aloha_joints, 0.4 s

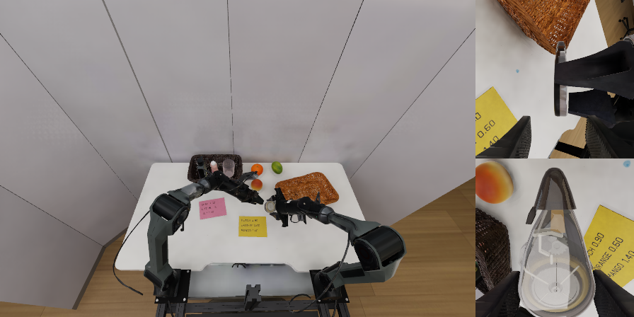R joints 23 84 -36 51 18 51, 281 -120 141, 39 48 -79, -84 -18 -52, 55. L joints -30 115 -74 -67 55 39, 291 -56 175, -13 -79 -60, -40 -51 76, 43. Camera -123 22 972, 64 1 -77, 1 -100 -1
[-0.519, 2.006, -1.295, -1.172, 0.959, 0.681, 0.43, 0.407, 1.459, -0.630, 0.888, 0.314, 0.897, 0.55]

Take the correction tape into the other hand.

[-0.519, 2.006, -1.295, -1.172, 0.959, 0.681, 0.42, 0.410, 1.445, -0.633, 0.898, 0.316, 0.890, 0.15]
